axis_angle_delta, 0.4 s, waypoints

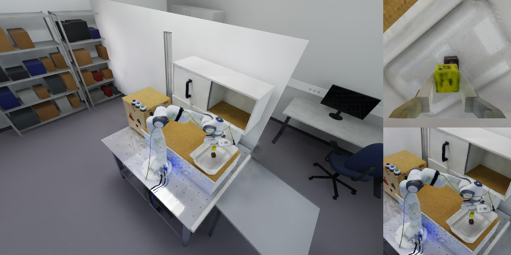R 330 -384 119, 0 -1 -100, 80 -61 0, 37. Camera -615 -879 1257, 58 48 -66, 67 -74 6

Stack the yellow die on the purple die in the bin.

position: 0.5 -1.1 -3.3; rotation: 0.21 -0.12 0.97 2.5; gripper: 0.0
